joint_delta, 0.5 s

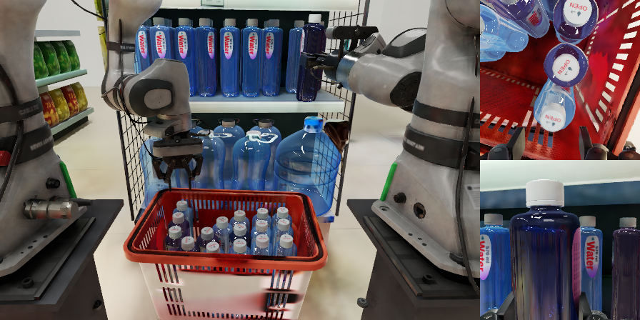R joints 72 -78 -113 -167 134 133 119, 465 -228 677, 95 30 11, 30 -95 0, 57. L joints -25 41 3 -144 22 185 121, 361 150 318, 0 0 -100, -24 97 0, 53. Camera -424 -1 735, 92 -3 -39, -3 -100 1

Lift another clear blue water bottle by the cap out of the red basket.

R641452499577641284384460 L482620513577493545494499
